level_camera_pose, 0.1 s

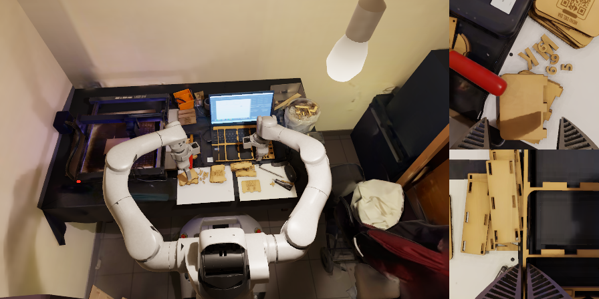R 184 1347 753, -1 100 0, -6 0 100, 3. L -208 1319 657, 0 100 -1, 53 -1 -85, 79. Camera 1399, 0 86 52, 100 0 0
R546837438499600500494500600003 L448830414500600499553499415079

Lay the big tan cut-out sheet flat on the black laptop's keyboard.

R547839438500600500494500600000 L448830414500600499553499415080
